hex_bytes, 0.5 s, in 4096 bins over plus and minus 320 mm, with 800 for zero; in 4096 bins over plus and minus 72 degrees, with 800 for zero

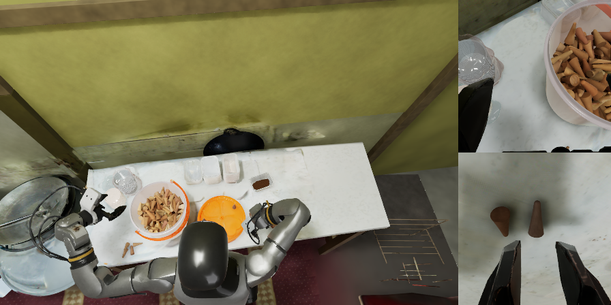R 155 1058 322, 33 92 19, -53 1 85, 26. L -396 848 313, 41 59 69, 88 -5 -48, 82. Camera 1114, 0 86 52, 100 0 0

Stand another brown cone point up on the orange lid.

7FD803831800800800B38800800800800800800000
